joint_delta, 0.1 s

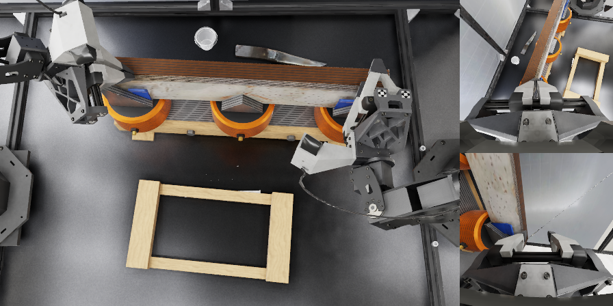R joints 13 -2 47 -71 97 46, 145 -232 227, 99 -7 -15, 15 -2 99, 54. L joints 31 -24 42 -13 29 26, 166 146 206, 25 -63 -73, -96 -28 -9, 0. Camera -129 -23 805, 26 1 -97, -1 -100 -1

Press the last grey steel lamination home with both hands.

R503509501502497498501 L498506502504509497500
